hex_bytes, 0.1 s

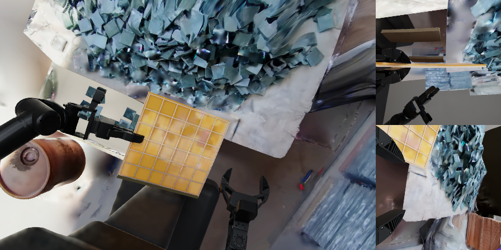R 116 818 -131, 20 58 79, 97 -3 -23, 94. L -248 837 -31, 88 36 -30, 30 -92 -25, 6. Camera 938, -9 100 2, 100 9 0

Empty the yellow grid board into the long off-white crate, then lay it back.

8008008008008008000007DB758840825803802FFF
